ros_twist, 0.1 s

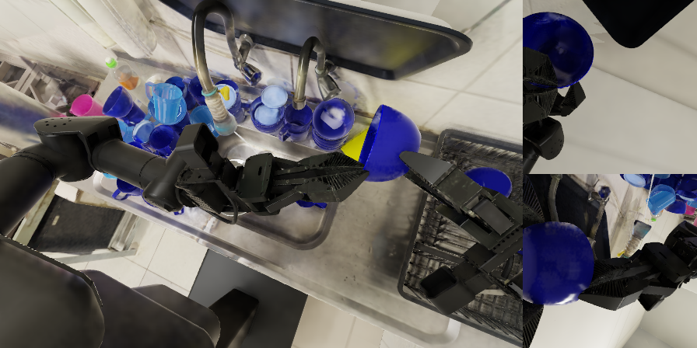R 376 -235 533, 34 93 15, -37 -1 93, 88. L 321 -215 545, 36 -88 30, -90 -25 35, 2. Camera 217 -174 866, 18 24 -95, 37 -92 -16

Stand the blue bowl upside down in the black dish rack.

right_twist: {linear: {x: -0.001, y: 0.000, z: -0.018}, angular: {x: 0.00, y: 0.00, z: 0.00}}
right_gripper: {position: 0.074}
left_twist: {linear: {x: -0.005, y: -0.002, z: -0.012}, angular: {x: 0.00, y: 0.00, z: 0.00}}
left_gripper: {position: 0.000}
